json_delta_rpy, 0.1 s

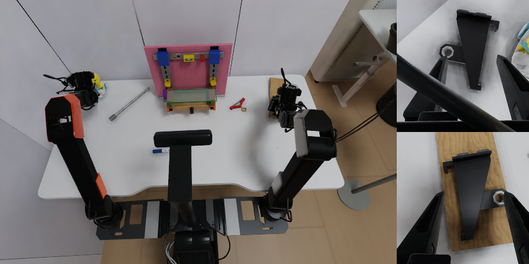R 402 -419 58, 72 -30 -62, -40 -92 -3, 62. L 493 482 58, 55 55 -63, 71 -70 0, 53. Camera -147 -32 806, 49 -1 -87, -5 -100 -1

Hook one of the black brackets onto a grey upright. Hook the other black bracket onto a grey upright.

{"right": {"grip": 0.62}, "left": {"position": {"x": -0.7, "y": -0.7, "z": -0.8}, "grip": 0.53}}
